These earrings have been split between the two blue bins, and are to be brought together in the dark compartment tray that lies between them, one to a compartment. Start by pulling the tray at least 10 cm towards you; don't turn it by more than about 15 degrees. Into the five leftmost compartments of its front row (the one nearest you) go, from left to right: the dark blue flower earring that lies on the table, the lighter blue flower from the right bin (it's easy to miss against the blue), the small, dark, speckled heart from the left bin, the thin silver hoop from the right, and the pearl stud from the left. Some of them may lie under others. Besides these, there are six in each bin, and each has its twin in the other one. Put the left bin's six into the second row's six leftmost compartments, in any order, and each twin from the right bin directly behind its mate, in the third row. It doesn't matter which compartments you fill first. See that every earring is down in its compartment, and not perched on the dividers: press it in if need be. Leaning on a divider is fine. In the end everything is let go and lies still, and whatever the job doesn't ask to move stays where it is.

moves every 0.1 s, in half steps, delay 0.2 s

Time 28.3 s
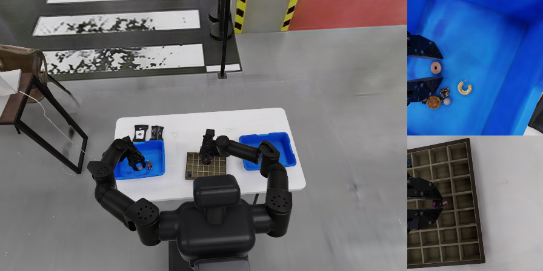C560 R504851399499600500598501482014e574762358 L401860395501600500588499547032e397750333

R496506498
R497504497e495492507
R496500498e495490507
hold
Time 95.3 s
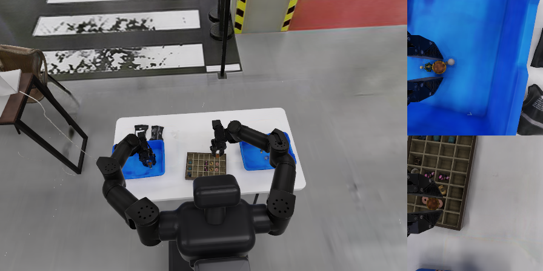C560 R518840407500600501599500511023e579747363 L416860401501600500596499528032e404753338

R382524490500508500490
R416534493
R446544494
R483540499
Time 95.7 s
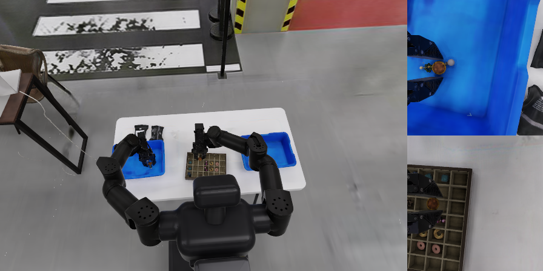C560 R492845405499600501600501505023e559753363 L415860401500600500596499528032e404753338

R495528498
R503520499
R500516496
R497508497
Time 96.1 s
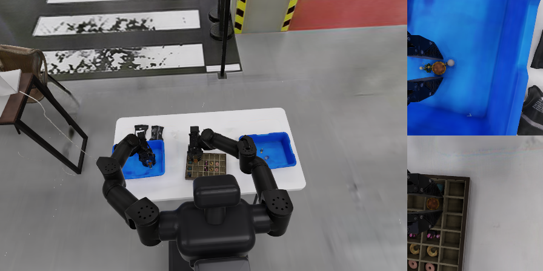C560 R487852405500600501600500503023e549756361 L415860401500600500596500528032e404753338

R497502497
R496500498
hold
hold
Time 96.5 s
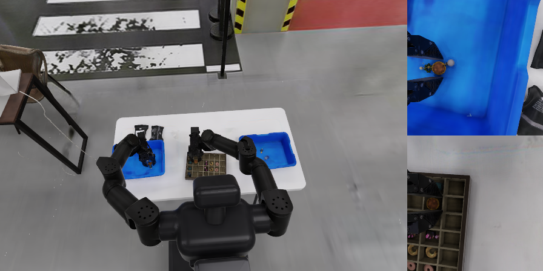C560 R488853405499600501600501503023e549757360 L415860401500600500596500528032e404753338

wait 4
R500500500500500500514 L500500500498500499484
R500500500500500500509 L500500500498500499484
R500500500500500500506 L498500499500500500488
L499502497500500500493
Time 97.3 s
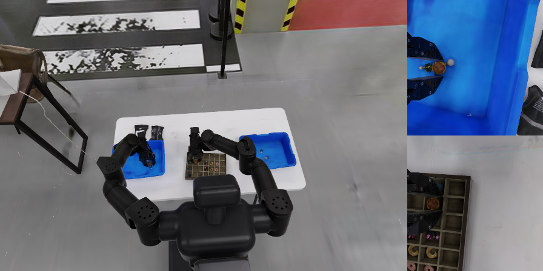C560 R487853404499600501600501504028e549757360 L415860401501600500596499528026e405753339

L501502498500500500493
L503500499500500500493
hold
hold
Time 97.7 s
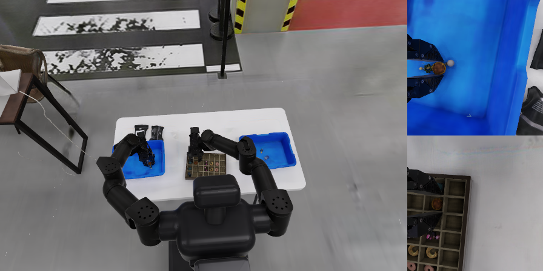C560 R487853404499600501600501504031e549757360 L415860401500600500596500528023e404752339

R502482501
R504464500
R541454507502506501500 L500492500
R576454507502512501500 L500482500
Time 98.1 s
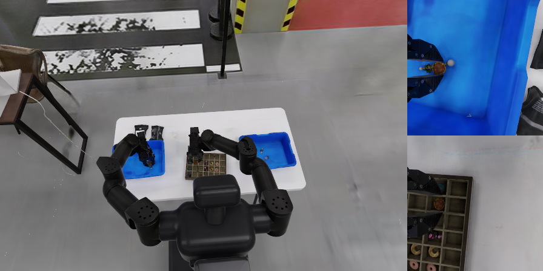C560 R488851404500600501600500504031e552756361 L415860401500600500596500528023e404752339

R608462508499522502500 L499464502
R617468503499528502500 L502450505
R627474504500534500500 L513442506
R624474502499536502500 L522438505
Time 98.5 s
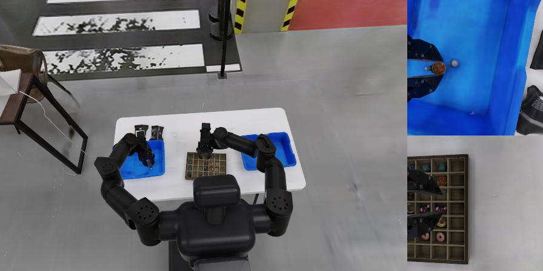C560 R505843405500600501600500492031e572755362 L415856400500600499596500528023e402751337

R626472503499540502500 L528440506
R627474504499544502500 L528442506
R626478503501544503500 L524452504
R629482504500544500500 L520460504
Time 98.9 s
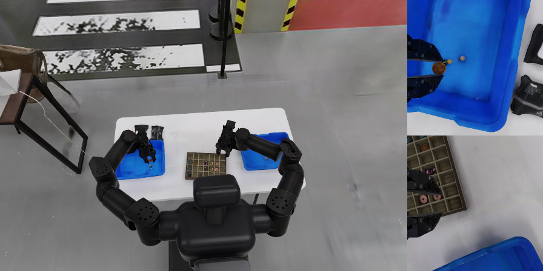C560 R532838407500600501593500464031e596753355 L420844400500600499596500528023e398747335

R629488504500544500500 L514472504
R631494505500542500500 L509478504
R632504503500540500500 L503486503
R631510505500538500500 L500492504
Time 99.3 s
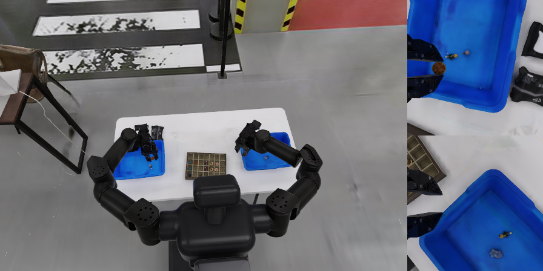C560 R559835408500600501577500436031e613750345 L424838400501600499596499528023e397745334

R628528506500530500500 L498496504
R626540507500526500500 L498496504
R602548501498516499500 L498496504
R581550501501506498500 L498496505
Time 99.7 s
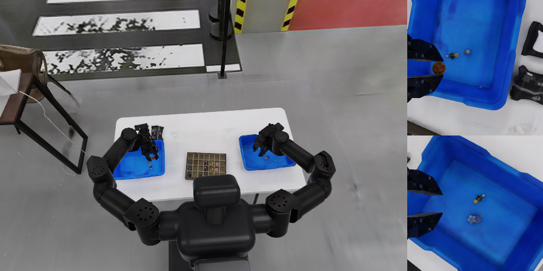C560 R585838409500600501559501420031e621747336 L424837400501600500596499528023e396745334

R542544499e494524493 L498498504
R519538497e490526498
R498520499
R500506500
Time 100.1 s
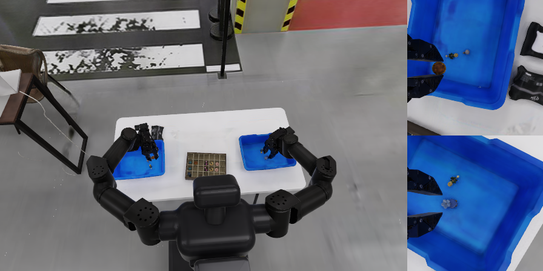C560 R598847410501600501556500417031e622749334 L424837401501600500596499528023e396745334

hold
hold
R503508503 L514494498
R508516506 L530490496500502500490
R511528505 L564490489500508500490
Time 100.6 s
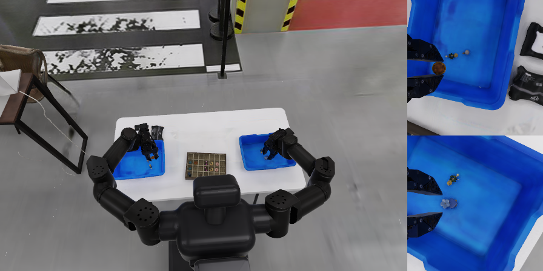C560 R598849410500600501556501417031e621751335 L424836401500600500596500528023e397745334

R511536505 L587492486500510500490
R505534502 L614498480499514497490
R504528500 L622506477498514499490
R503520499 L625516474498516499490
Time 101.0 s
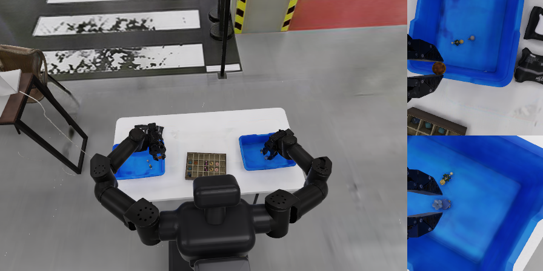C560 R600855411500600501556501417031e619753336 L438834399500600500597500524023e399746336

R501514498 L624526472498518499490
R501512498 L619536474500516500490
R501512498 L619542474498514499490
R501510498 L605544474498512499490
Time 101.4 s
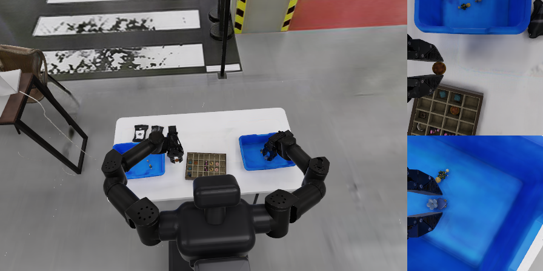C560 R600858411500600501555501417031e617755337 L463838396500600500599500513023e407751342

R498508499 L591542481500510500490
R498504499 L558544486
L533548489
Re496510498 L508540492
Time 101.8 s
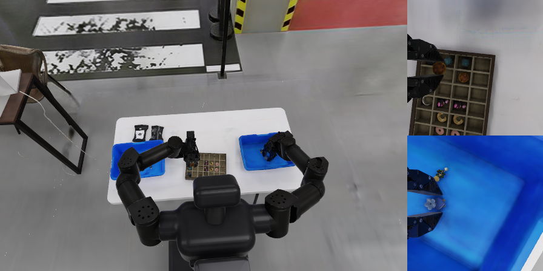C560 R600860411500600501555501417031e617756337 L484846392501600501600499505023e419757347

Re496510498 L502526495e510498507
L498516499e508492508
L498512499
L499508497
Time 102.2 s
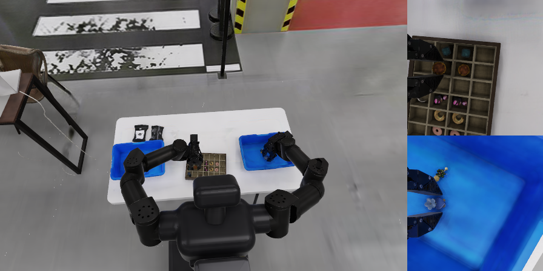C560 R600860411500600501556501417031e617756337 L487852391501600500600499505023e423759348

L499504497
L499504497
L499504497
hold
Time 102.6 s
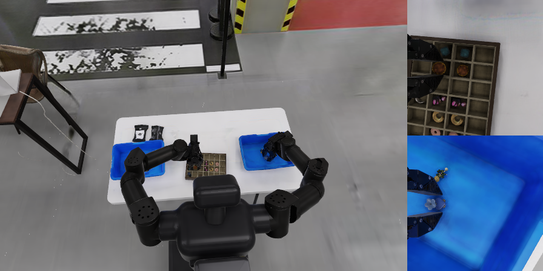C560 R600860411500600501555501417031e617756337 L487853391501600500600499505023e423758348

hold
hold
R500500500497500501482 L500500500500500500514
R500500500497500501483 L500500500500500500509
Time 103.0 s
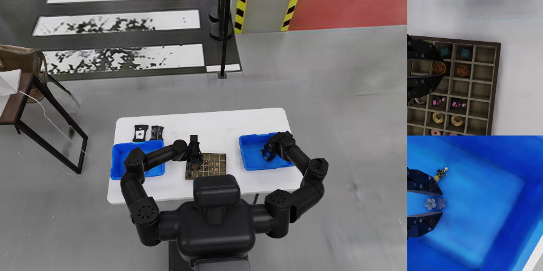C560 R600860411500600501556501417031e616757337 L487853391501600500600499505023e423759348

R501500503500500500487 L500500500500500500506
R499500502502500501492
R500500500500500500492
R503500497498500499492
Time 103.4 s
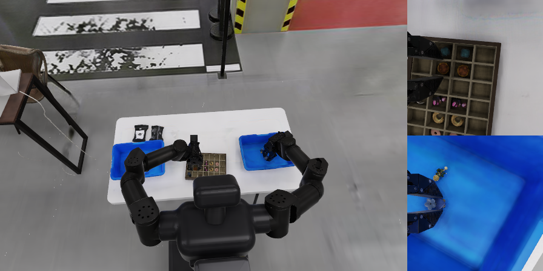C560 R600860411500600500556500417022e616757337 L487853391501600500600499505031e423759348

hold
hold
L498482499
L497466501
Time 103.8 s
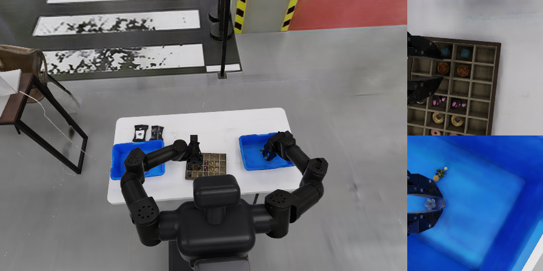C560 R600860411500600500556500417022e616757337 L487853391501600500600499505031e423758348

R500490500 L469448510
R500482500 L441442515500498500500
R499464502 L407444522500494500500
R498452504 L394448523
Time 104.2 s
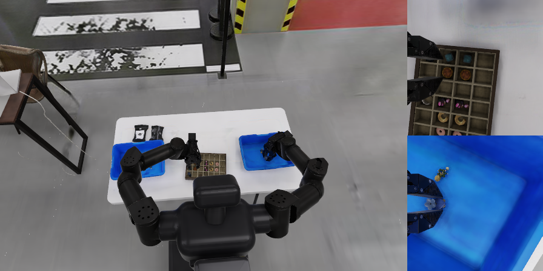C560 R600859410500600500556500417022e617756337 L482847391500600499600500506031e419755347

R488444503 L381456526502494501500
R480440500 L383462527502492501500
R474442499 L379474527500492500500
R471444500 L374482528500492500500
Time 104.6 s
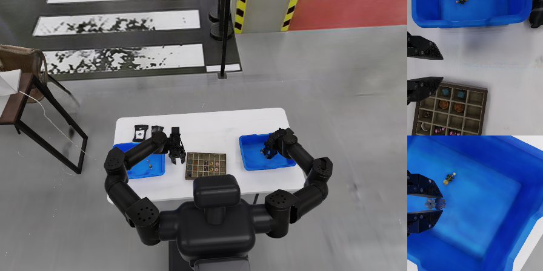C560 R599850410500600499556499417022e620753335 L459838395500600499600500509031e406748342

R471454500 L372492527502492501500
R478460501 L372498527502492501500
R485472500 L380518524500492500500
R491480500 L387532524500494500500
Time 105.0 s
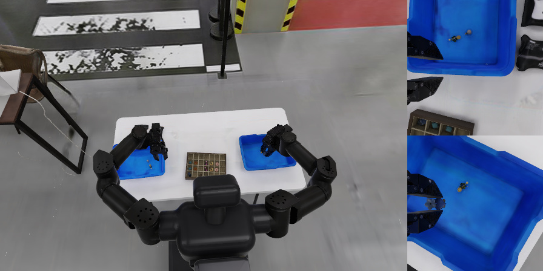C560 R593840409500600500556499417022e622750334 L434836400501600499599499514031e400744339

R497490501 L417546516
R501494503 L442552512
L472546503
L488534497
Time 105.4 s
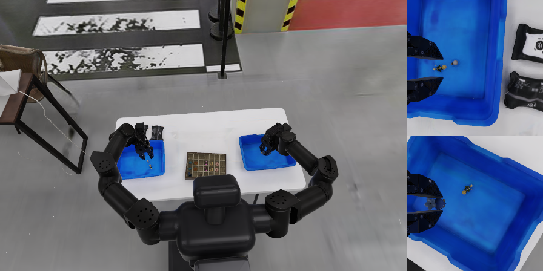C560 R591837409500600500556500417022e623749334 L414843405501600500599499517031e402744340

L499516497e505514498
L498504499
L502500501
hold
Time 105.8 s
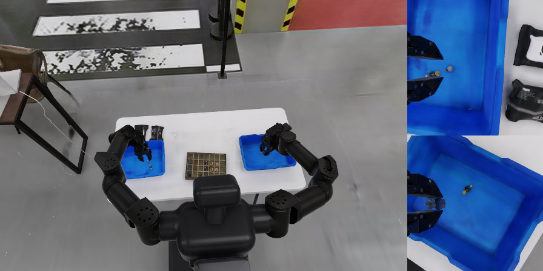C560 R591837409500600500556500417022e623749334 L411849405500600499599500517031e405747342

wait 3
R483498495 L502508505
R466496492 L500516509
R434494482500494500490 L498526510
R408494475500490500490 L493534510501498503500
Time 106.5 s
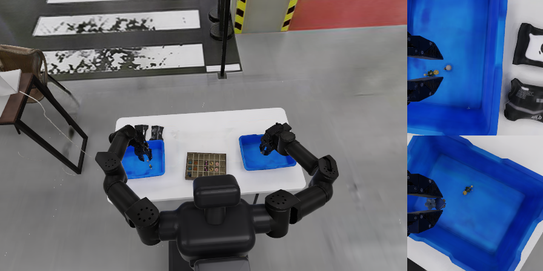C560 R590836409500600500555500417022e623749334 L412850406501600500599499517031e407747343

R381498467499488502490 L495530507
R373500466499488502490 L496526500
R367504463499484502490 L496520500
R368506462499484502490 L496516498
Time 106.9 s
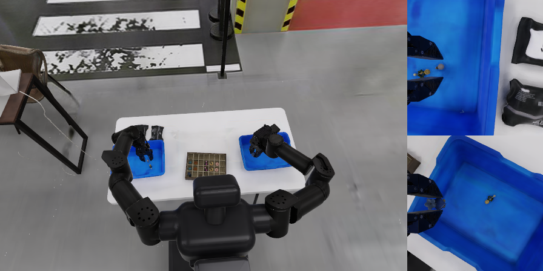C560 R571834405501600501559500419022e619752336 L412856407500600500599500517031e412749346

R370512462499484502490 L496512498
R370516462499482502490 L498510499
R373522461498484499490 L498508499
R374524464500484500490e423516547 L496508498
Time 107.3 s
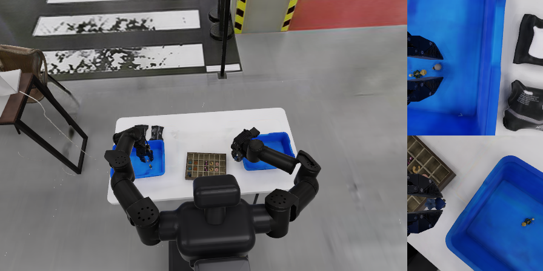C560 R545835398500600501567501426022e609758343 L411859407500600500599500517031e414751346

R373526466500484500490e418508547 L496506500
R380524469501486498490 L497504501
R377526467500486500490
R379526466498488499490
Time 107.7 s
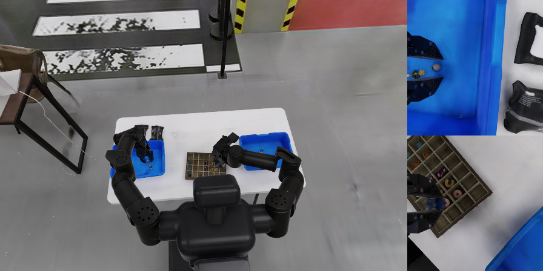C560 R519840391500600500575500433022e593763351 L411860407500600500599500517031e415751347

R387526468500492500490
R395526471500494500490e405498517
R426536478e426492513
R457540494
